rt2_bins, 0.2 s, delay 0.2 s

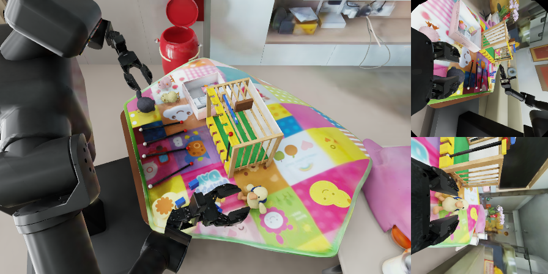R 418 -244 92, 99 2 -15, 2 -100 0, 59. L 212 392 108, 26 -85 -46, -97 -23 -11, 43. Camera 189 -481 915, 19 53 -83, 94 -34 0

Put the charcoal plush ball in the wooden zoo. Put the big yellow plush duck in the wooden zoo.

0 128 128 128 128 128 128 68 117 144 119 138 139 107 120
